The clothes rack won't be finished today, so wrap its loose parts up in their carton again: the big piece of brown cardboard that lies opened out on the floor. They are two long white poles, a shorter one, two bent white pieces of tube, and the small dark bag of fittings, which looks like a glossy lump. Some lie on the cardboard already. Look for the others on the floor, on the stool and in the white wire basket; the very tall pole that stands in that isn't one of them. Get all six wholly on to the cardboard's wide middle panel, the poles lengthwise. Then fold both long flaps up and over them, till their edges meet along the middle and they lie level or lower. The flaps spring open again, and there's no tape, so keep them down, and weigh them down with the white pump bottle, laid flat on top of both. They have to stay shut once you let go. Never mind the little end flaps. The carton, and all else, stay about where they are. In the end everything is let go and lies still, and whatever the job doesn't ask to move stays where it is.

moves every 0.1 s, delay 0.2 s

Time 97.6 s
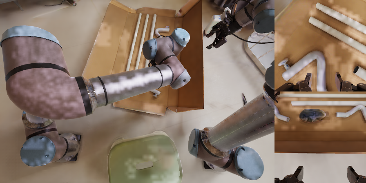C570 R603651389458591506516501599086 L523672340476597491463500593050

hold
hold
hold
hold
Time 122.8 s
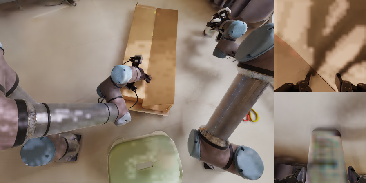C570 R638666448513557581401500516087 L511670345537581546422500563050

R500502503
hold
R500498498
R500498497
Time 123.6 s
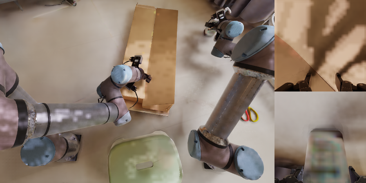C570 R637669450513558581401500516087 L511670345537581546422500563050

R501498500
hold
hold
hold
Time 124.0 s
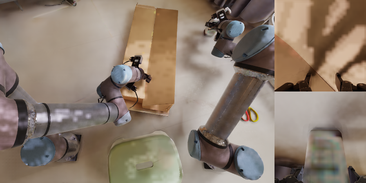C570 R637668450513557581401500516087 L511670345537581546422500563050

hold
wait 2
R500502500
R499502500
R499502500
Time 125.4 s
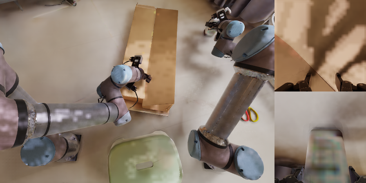C570 R638668450513557581401500516087 L511670345537581546422500563050

hold
R500500500500500500460
R500500500500500500460
R500500500500500500460
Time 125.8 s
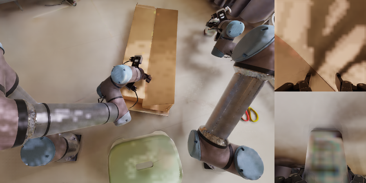C570 R638668450513557581401500516076 L511670345537581546422500563050

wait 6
R500494500
R500488500
R500487500
R500482500
R500477500
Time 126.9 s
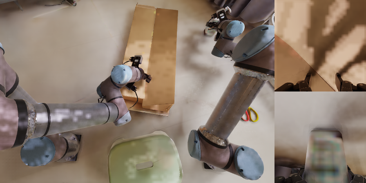C570 R637668450513558581401500516075 L511670345537581546422500563050

R500475500
R500477500
R500476500
R500475500
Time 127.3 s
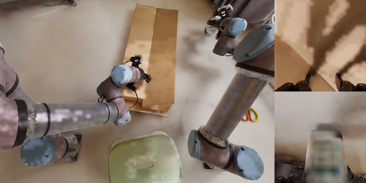C570 R637663450513558581401500516075 L511670345537581546422500563050

R500473500
R500472501
R501473501
R501479501
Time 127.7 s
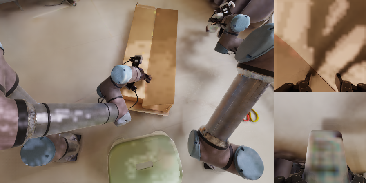C570 R637658450513558580401500516075 L511670345537581546422500563050

R500485501
R500490501
R500492500
R500494500
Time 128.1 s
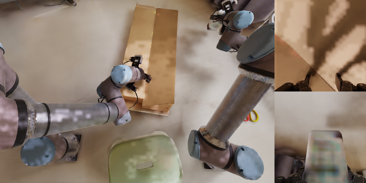C570 R637655450513558580401500516075 L511670345537581546422500563050

R500494500
R500495500
R500497500
hold
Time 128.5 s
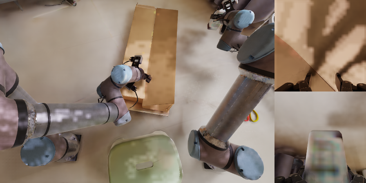C570 R637653450513558581401500516075 L511670345537581546422500563050

hold
hold
hold
hold
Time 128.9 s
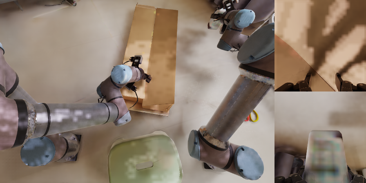C570 R637653450513557581401500516075 L511670345537581546422500563050

R499501500499500501490
R494501501499500504490
R487501502498501507490
R477500503498502512490
R468499504497503516490
R458499504495505521490
R448499503493506525490
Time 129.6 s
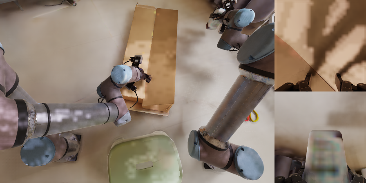C570 R634654450510560580402494517075 L511670345537581546422500563050

R439498501492507529490
R431497499490509532490
R423495496488511534490
R417494493485513536490
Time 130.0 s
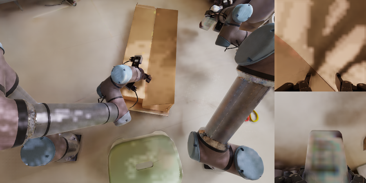C570 R621654451501565576406474523075 L511670345537581546422500563050

R412492488482514538490
R408491484480516539490
R405489479477517539490
R402487474475519539490
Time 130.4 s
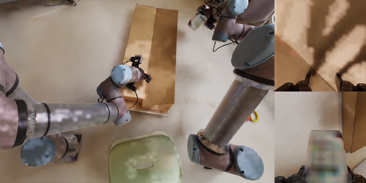C570 R601653449487573567421452538075 L511670345537581546422500563050

R401484469472520538490
R402482464470522536490
R403480460469523535490
R406478456467523532490
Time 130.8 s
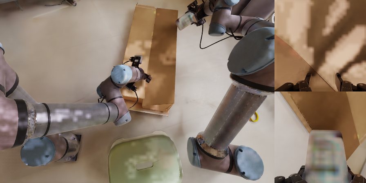C570 R578650442472580554446441560075 L511670345537581546422500563050

R409477453467523530490
R413476451466523527490
R418475450466522524490
R424474450467522521490
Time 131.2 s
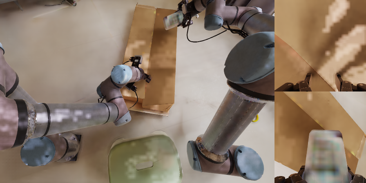C570 R558646433460583540472448581075 L511670345537581546422500563050

R430474451468520519490
R437475454470519516490
R444476457472517514490
R452478461475515511490
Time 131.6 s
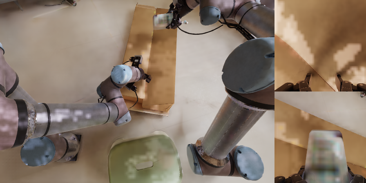C570 R538639419450583523498473596075 L511670345537581546422500563050

R460481467479513509490
R468484473483510506490
R477488480488507504490
R485492488492505503490
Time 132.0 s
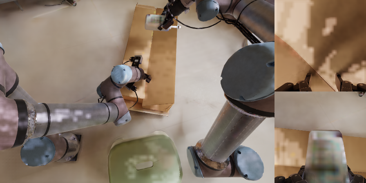C570 R528635411445583513511491599075 L511670345537581546422500563050

R492495493495503502490
R496497497
R498498498
R499498499
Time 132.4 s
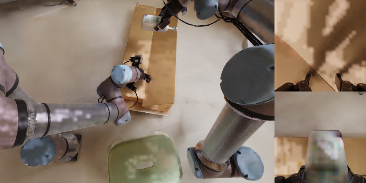C570 R523633407443582509516500599075 L511670345537581546422500563050

hold
hold
hold
hold
